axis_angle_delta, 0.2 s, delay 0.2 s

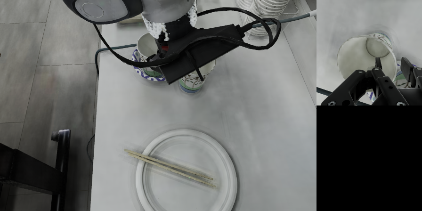R 641 98 99, 25 10 -96, -91 -32 -27, 37. Camera 545 -219 539, 6 45 -89, 100 -9 2

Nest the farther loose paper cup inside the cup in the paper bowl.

position: 0.7 0.0 -0.4; rotation: -0.27 -0.96 0.01 1.3; gripper: 0.0
